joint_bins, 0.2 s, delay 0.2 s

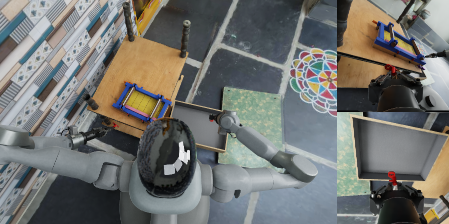R joints -12 15 -42 120 -63 27 -47, 432 -258 314, 42 13 -90, -3 99 13, 13. L joints 68 30 36 -115 -111 -26 46, 269 337 396, 54 -64 -55, -33 -76 56, 13. Camera -41 0 1533, 36 2 -93, 9 -100 2

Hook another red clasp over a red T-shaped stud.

132 138 134 130 135 136 116 0 125 122 128 120 120 124 124 0
